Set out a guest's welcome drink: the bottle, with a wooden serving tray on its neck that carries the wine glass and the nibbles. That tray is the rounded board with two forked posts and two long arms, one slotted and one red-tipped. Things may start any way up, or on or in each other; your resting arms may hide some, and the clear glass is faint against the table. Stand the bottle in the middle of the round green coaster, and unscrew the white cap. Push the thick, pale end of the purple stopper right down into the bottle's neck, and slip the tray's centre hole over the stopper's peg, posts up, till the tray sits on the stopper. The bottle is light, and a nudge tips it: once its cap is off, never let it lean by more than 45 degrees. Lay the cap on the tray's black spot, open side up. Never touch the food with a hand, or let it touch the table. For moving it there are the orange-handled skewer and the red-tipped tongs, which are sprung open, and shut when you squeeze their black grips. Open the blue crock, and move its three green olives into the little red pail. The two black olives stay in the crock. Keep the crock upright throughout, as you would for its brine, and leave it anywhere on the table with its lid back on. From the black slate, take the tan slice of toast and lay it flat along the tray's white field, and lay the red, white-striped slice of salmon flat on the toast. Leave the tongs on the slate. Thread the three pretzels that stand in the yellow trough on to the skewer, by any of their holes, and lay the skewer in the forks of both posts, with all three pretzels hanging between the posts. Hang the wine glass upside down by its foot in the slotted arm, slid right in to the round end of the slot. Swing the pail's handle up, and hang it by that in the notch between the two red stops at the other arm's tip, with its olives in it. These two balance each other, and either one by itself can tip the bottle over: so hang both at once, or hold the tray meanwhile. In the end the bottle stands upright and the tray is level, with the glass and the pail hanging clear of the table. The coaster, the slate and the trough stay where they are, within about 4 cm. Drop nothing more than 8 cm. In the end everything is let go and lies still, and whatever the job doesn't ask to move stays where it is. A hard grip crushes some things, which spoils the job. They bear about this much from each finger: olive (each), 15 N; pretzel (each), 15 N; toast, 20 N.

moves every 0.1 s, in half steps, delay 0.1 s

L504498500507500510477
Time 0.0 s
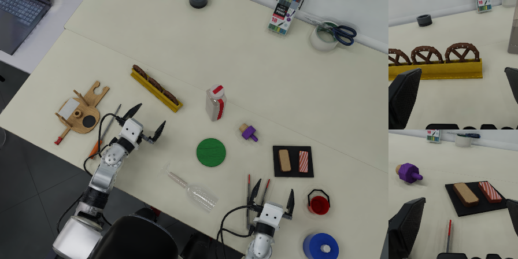C572 R556722281535512593594489467082e515712198 L471720332556514582581514442082e429713251

L512494501515500517477
L516490501525500528486
L519486502530502532500
L521486503532502536500
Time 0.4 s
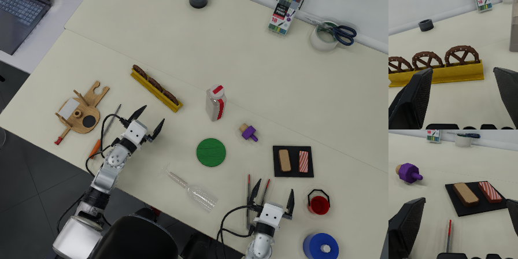C572 R556722281535512593594489467082e515712198 L473719332555512583579526444059e429713251

L521486503532502537500
L521488503532502537500
L521488501534502536500
L521488503534502536500
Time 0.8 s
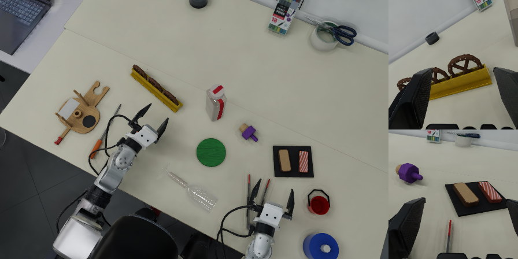C572 R556722281535512593594489467082e515712198 L476717333554508584570551450059e429712253

L521488503534502536500
L521486503532500537500
L521488501532500536500
L519486502532500536500
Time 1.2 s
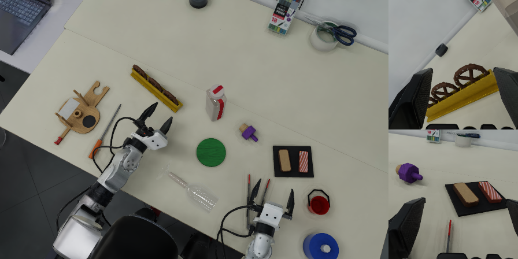C572 R556722281535512593594489467082e515712198 L480716333554504584556573461059e428712255

L521482503534502536500
L520484503534500536500
L520486503534500536500
L518488504534500536500
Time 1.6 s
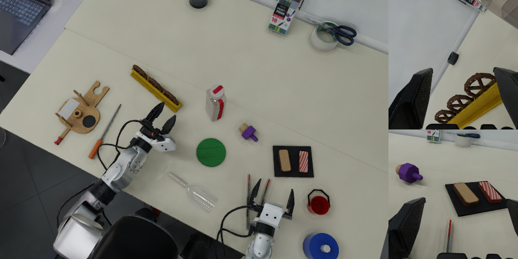C572 R556722281535512593594489467082e515712198 L483713333555500584542587473059e428711258

L518486504534500536500
L518486504534500536500
L518486504534498536500
L518486504534498536500
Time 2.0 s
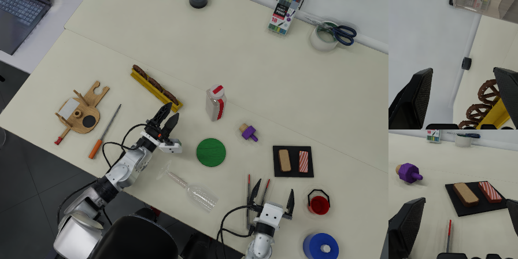C572 R556722281535512593594489467082e515712198 L487712333557495582520598492059e429710261

L516486505534498536500
L516484505534500536500
L516484505534500536500
L518484504534500536500
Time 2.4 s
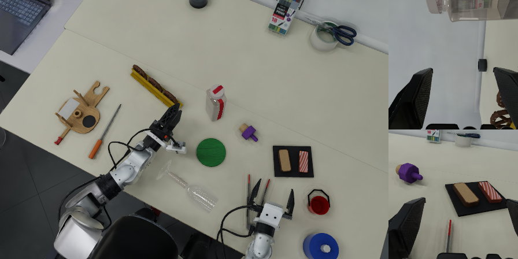C572 R556722281535512593594489467082e515712198 L491710333559492580500599510059e430709264

L518484504534498536500
L518484504534498536500
L516484505535498534500
L516484505535500534500
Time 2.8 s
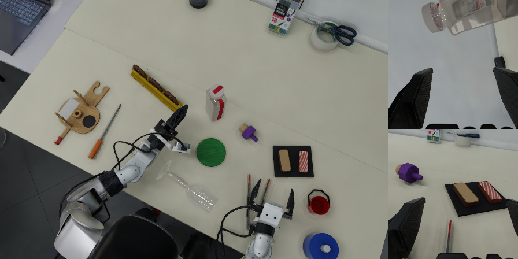C572 R556722281535512593594489467082e515712198 L494708333562490578480594528059e430708267

L516484505536500536500
L517484507534498536500
L517482507534498536500
L517482507535498534500
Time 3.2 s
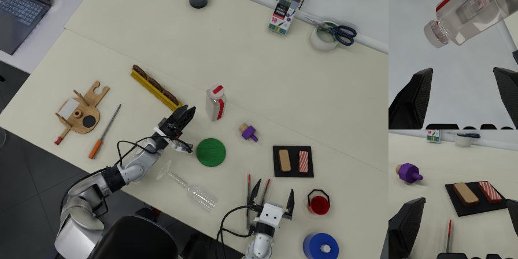C572 R556722281535512593594489467082e515712198 L498706333565489575462581545059e431706271

L515480508536500536500
L517480507535498534500e500472536
L515480508536498536500e499466538
L516484505535498534500
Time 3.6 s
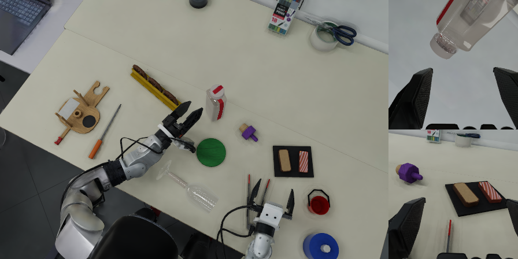C572 R556722281535512593594489467082e515712198 L502704333569489572448561559059e432703275

L516486505532500533500
L517482507535500534500
L515480508535498534500
L510484506525498523500e504466529
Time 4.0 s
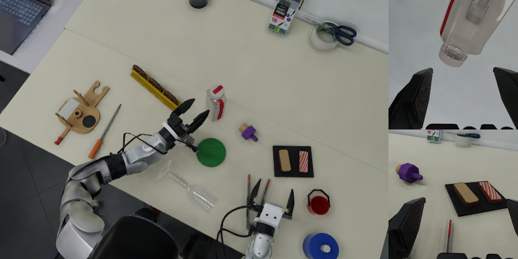C572 R556722281535512593594489467082e515712198 L505703333572490569440541568059e432699279

L506484508523498520500
L507486510522498518500
L506484512522496518500
L507480510524498521500
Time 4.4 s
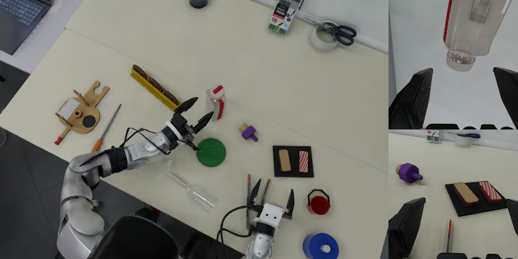C572 R556722281535512593594489467082e515712198 L508702333574492567436520574059e433693284

L509482509524498521500
L507482510523498520500
L505484506516498510500
L497486513511496504500
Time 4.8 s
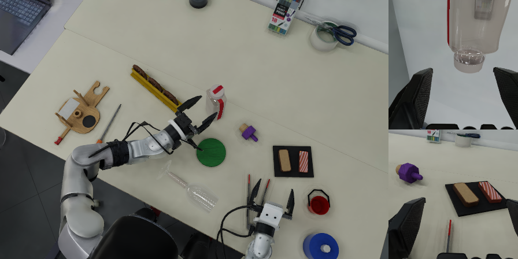C572 R556722281535512593594489467082e515712198 L510701333576494565435505576059e435688288

L496482513508496498500
L497476515507496496500
L499474512507498496500
L497474513507498496500
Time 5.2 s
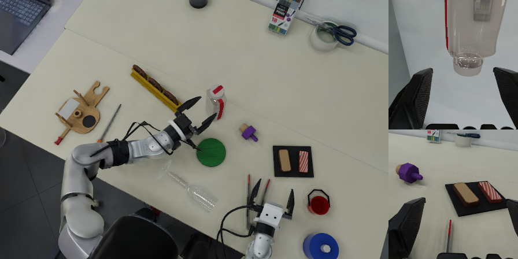C572 R556722281535512593594489467082e515712198 L510702333575495565435502576059e435687289

L496480511505498497500
L497486508
L500492504
L501496502
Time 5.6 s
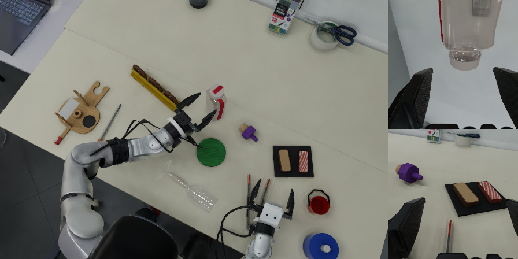C572 R556722281535512593594489467082e515712198 L509700334575493566434501575059e435686289

hold
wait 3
L514496513
L523492528
L532494540
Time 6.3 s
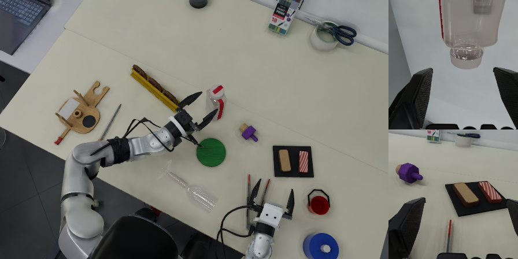C572 R556722281535512593594489467082e515712198 L511698335575492565435500576059e437686289

L528500542496494502500
L524502535496494502500e545488509
L516504528e538484508
L505510518
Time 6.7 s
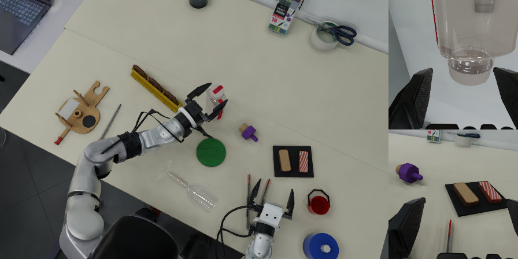C572 R556722281535512593594489467082e515712198 L517696341575491566434499575059e444686290

L497514508
L496508505
L499506503
L497504504500498500460
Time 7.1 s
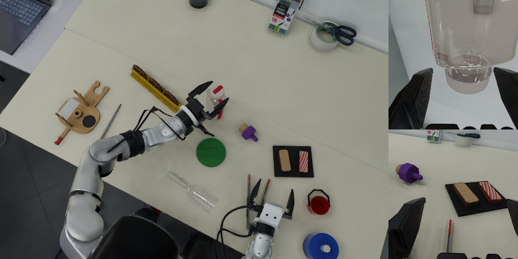C572 R556722281535512593594489467082e515712198 L517697342575492566434500575059e446684291

L499504503499500498460
L498504501499500498460
L498504501498500501464
L500504500498500501464
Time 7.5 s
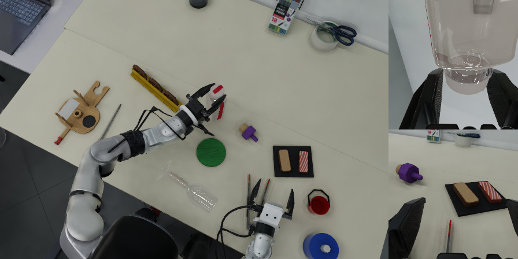C572 R556722281535512593594489467082e515712198 L517697342575492566434500575038e446684291

L500504500498500501464
L500486500
L500468500
L499452498
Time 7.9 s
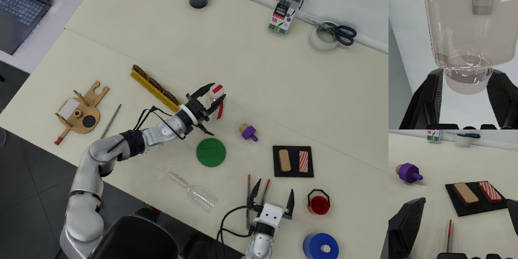C572 R556722281535512593594489467082e515712198 L517697342574493566433500575038e446683291

L503440496
L505454497e498466510
L504470498e503478505
L500484500
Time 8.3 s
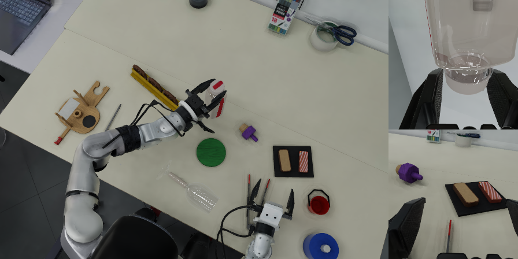C572 R556722281535512593594489467082e515712198 L517691342575495566434500575038e444679293

L498488501
L499484503504498495490
L499484503504498495490
L501486502
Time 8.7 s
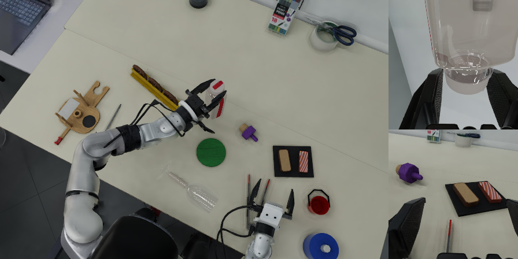C572 R556722281535512593594489467082e515712198 L517691342574495567433500574038e444678293

L502490499
L502492499
L502494499
L502496499
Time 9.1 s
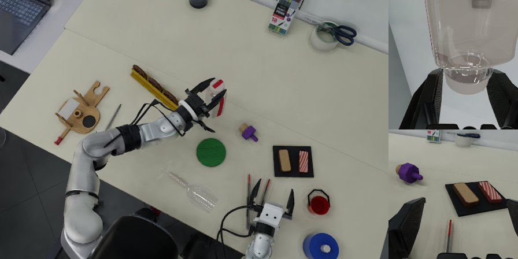C572 R556722281535512593594489467082e515712198 L517690342574493567433500574038e444678293

hold
hold
hold
R488500508498488501493 L501500488500512500490
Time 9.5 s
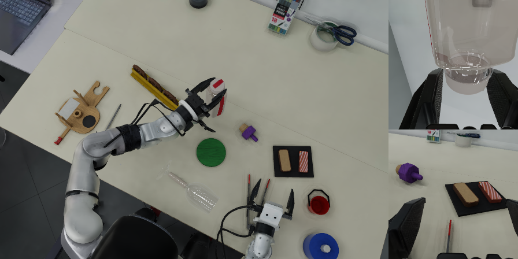C572 R556722281535512593594489467082e516712198 L517689342574493567433500574038e444677293

R476500514498476501493 L500502478500522500490
R464500523497464504495 L499502462500534500490
R456502524498458505500 L498508456498540501490
R454500528498454505500 L496508453498542501490
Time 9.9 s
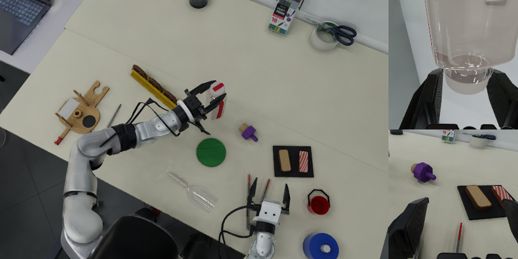C572 R552722284520514597598489481075e519712199 L517689338582492556444499583038e441677293

R453502526496454506500 L498506452497542499490
R453500526496454506500 L496506453496542497490
R452502524496454506500 L495506455496542497490
R455502525496454506500 L493506456497542499490
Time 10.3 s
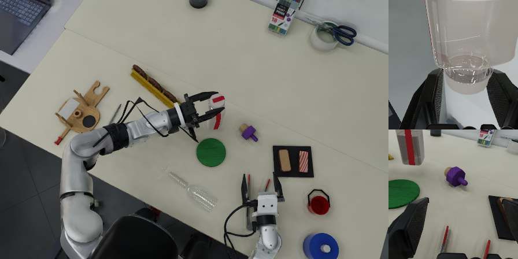C572 R544721289492515598599491509075e525711202 L517689329595492532468498595038e437677292

R456500524498454505500 L489504461497540499490
R456500524498454505500 L489504461497540499490
R457502522496454505500 L489504461497538499490
R457502522496456505500 L492506462497538499490
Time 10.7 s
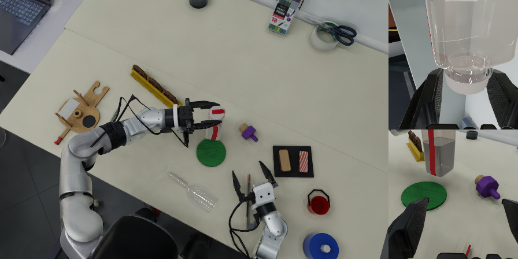C572 R536721293467516593594494534075e531709208 L517689322599492509491498600038e437677292

R459500521496456505500 L493508459496540500490
R458500524496456506500 L493508459496540500490
R460500523496454506500 L489506461496540500490
R460500523496456506500 L490504462496536500490
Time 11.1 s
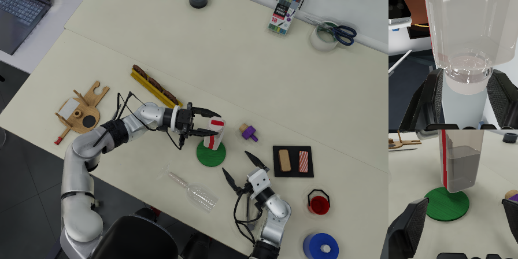C572 R528721298442518580581496559075e535707219 L516690314598492483516497599038e438678292

R463502519496460506500 L494504470496532500490
R475502513497472504500 L495502480496520500490
R489502505499486503500 L496510493495510498490
L496518500495504498490
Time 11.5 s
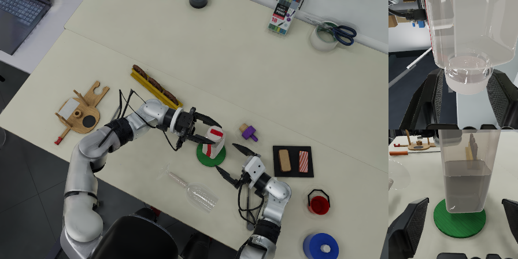C572 R521721301424517562563500577075e536702232 L516690307592492463537497593038e442680292

R502496504 L496522502
R503492505 L496522505
R501490506 L496518505
R500492504 L497518504
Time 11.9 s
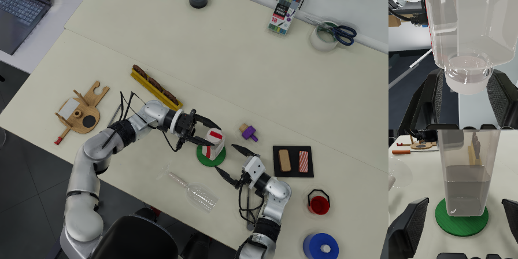C572 R521722301423517561562500578075e536702233 L516693307592492461539497592038e444682292

R502494504 L496518505
R502496504 L496518502
L496512505
L496506502
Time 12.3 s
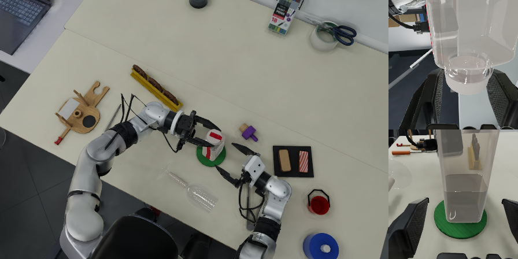C572 R521721301423517561562500579075e536702233 L516695307592492461539497592038e445683291

L497504504494500501490
L496504502494500501490
L497506504494498501490
L496504502
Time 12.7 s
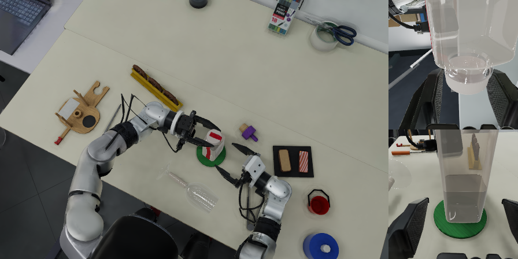C572 R521721301423517561562500578075e536702233 L516696307592491461539497592038e445684291

L496506502
L498504501
L500504500
L499504498
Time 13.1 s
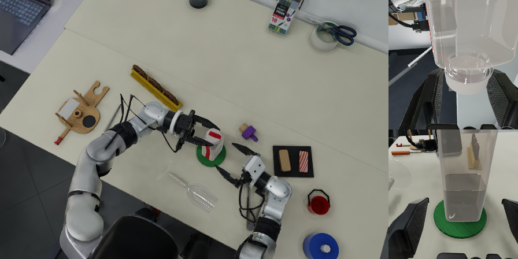C572 R521721301423517561562500578075e536702233 L515696307592491462538498592038e445684291

L499504498
L499504498
L499504498
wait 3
R488500515498496501500 L500504500501502502520
R477502525497492499500 L500502500501502502520
R476508523497492499500 L500502500501500502517
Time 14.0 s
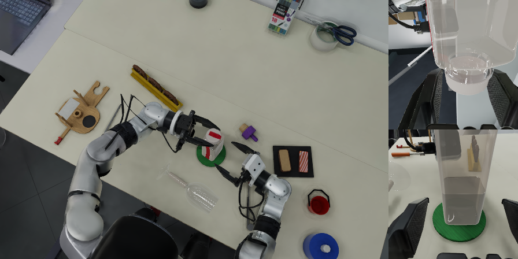C572 R520720303422515561561500579075e535701235 L515696307592491461539499592047e445684291

R480520513494496496500 L502498504500496500500
R480520510495498496500 L505496506499494503500
R479514511 L507496505
R483512511 L505498506500496504500
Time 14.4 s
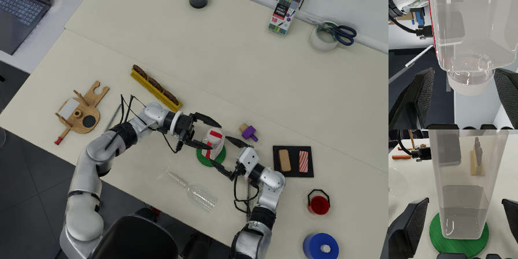C572 R516721307420515559559501581075e533699240 L515696308593491463537500593056e444684291

R486512507 L506496504
R486510507 L505496502
R486510507 L504496500
R484510508 L503494501
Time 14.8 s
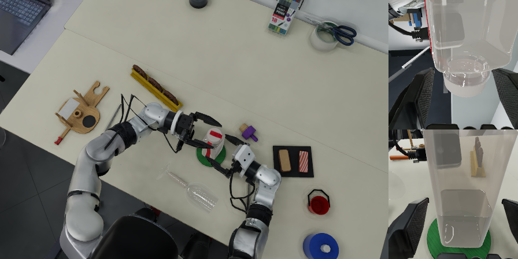C572 R514722308420515559559501580075e532699241 L516697308593493465535502594056e444683291

R489510505 L503494501
R494510501 L503496501
R497508499
R496506497
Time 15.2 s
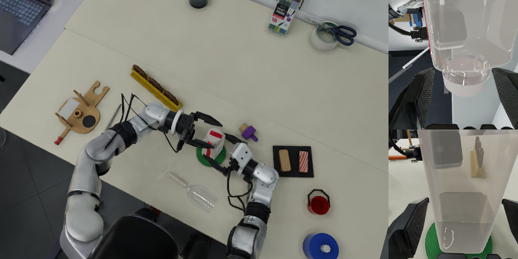C572 R513722309421516559559501580075e531698243 L516696308593493465535501594056e444683291

R497506499498498496460 L500500500500500500460
R496506500498498496460 L500500500500500500460
R499508498497498499460 L500500500500500500460
R499506498497500499460 L499500498500500500463
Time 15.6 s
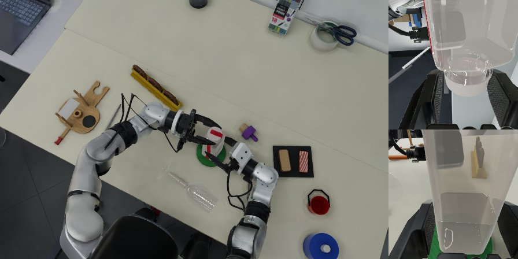C572 R512722309420516558559500581055e531698243 L516696309593493465535501594039e444683291

R499506498497500499460 L499500498500500500463
R498504496499500498460 L499500498500500500463
R501504497
hold
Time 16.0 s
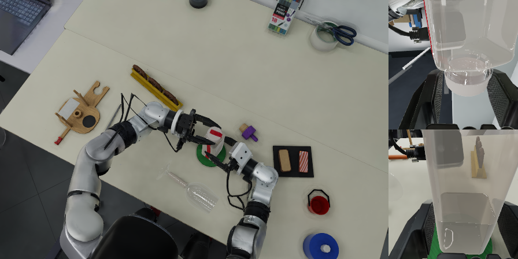C572 R512722310420516558559500581055e531698243 L516696309593493465535500594038e444683291

hold
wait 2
R499502498498504501490 L500500500499494498490
R499502498498508501490 L500498500499486498490
R500502500498512501490 L501498502499478498490
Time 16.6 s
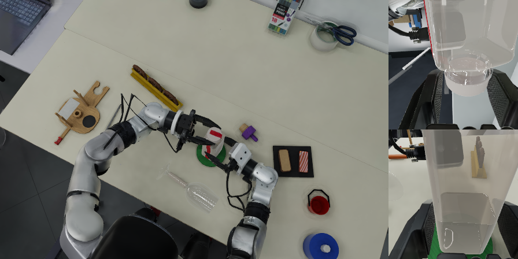C572 R512722309420516559559500581055e531698242 L516696308594493465535500594038e444683291

R501500502498514501490 L503498505498474501490
R503502501498516501490 L502498504500472500490
R503502501498518501490 L502498504499472498490
R503502501500518500490 L501496502499470498490
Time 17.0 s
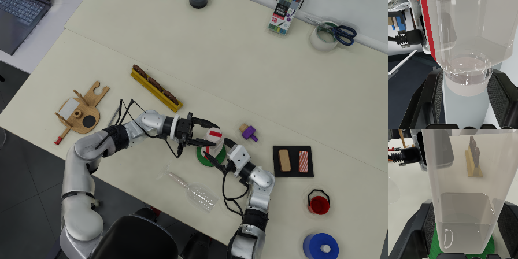C572 R512722309425516565565500576055e531703237 L516696308598494480520500598038e438681291

R502502499498518501490 L501496502499470498490
R502502499498520501490 L501498502499468498490
R502500499498520501490 L501496502499468498490
R501500497498518501490 L500496500499468498490
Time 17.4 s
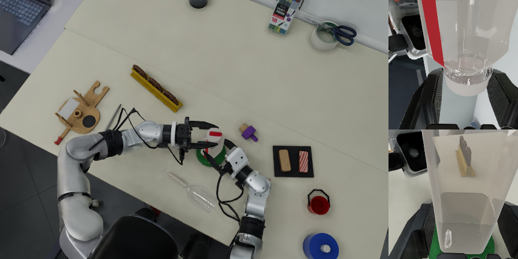C572 R512722309433516572573500568055e530706232 L516696309600494498502500600038e434679291

R501502497498518501490 L500498500499468498490
R501502497498518501490 L500496500501468497490e503484505
R501502497498518501490 L500496500502468499490e508482507
R499502498498518501490 L497498499502470499490
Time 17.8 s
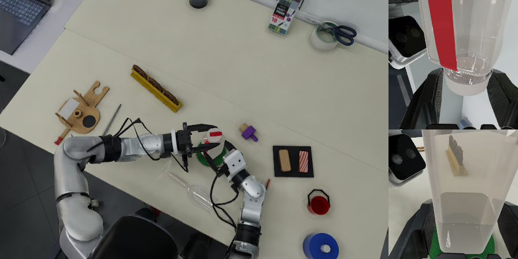C572 R512722309440516578579500561055e529708228 L516696309599494515485501599038e432678291

R498502496499518503490 L497496499501472497490
R498502496499518503490 L497496499501472497490
R500502496499516503490 L499496498502472499490
R501502497499516503490 L499496498502474499490e540470513
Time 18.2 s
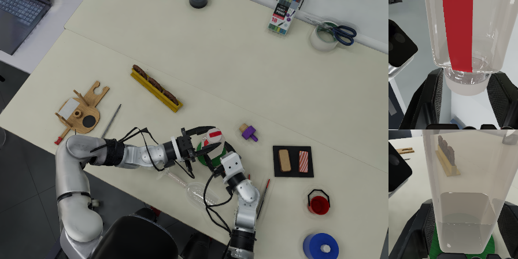C572 R512722309450516585586499550055e526710224 L516696309593494535465501594038e435676292

R498502496499514503490 L496500497500476500490
R498502496498512501490 L495504498499478498490
R497502495496512502490 L495506498498480501490
R498502496497508504490 L495504498500488500490
